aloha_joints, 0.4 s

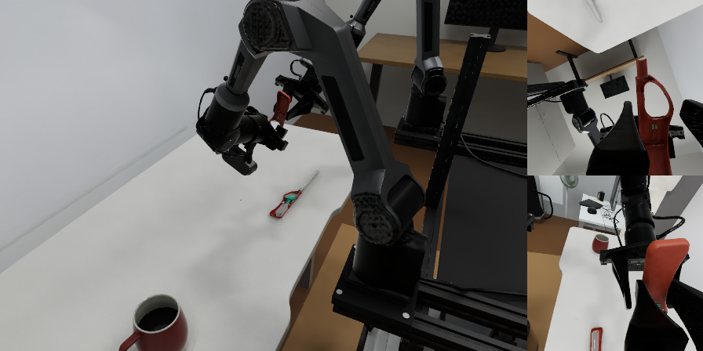R joints 22 106 -36 -60 -59 3, 280 -5 277, 26 92 -28, 94 -17 31, 29. L joints -13 122 -58 -89 67 -12, 301 10 236, -7 -94 -33, 93 -18 33, 54. Camera -15 738 611, 35 -76 -54, -91 -42 0
[-0.235, 2.130, -1.007, -1.554, 1.172, -0.210, 0.54, 0.381, 1.846, -0.636, -1.051, -1.022, 0.050, 0.29]

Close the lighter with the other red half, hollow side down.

[-0.086, 1.980, -0.977, -1.291, 1.146, -0.177, 0.55, 0.341, 1.843, -0.645, -1.060, -0.954, 0.022, 0.21]
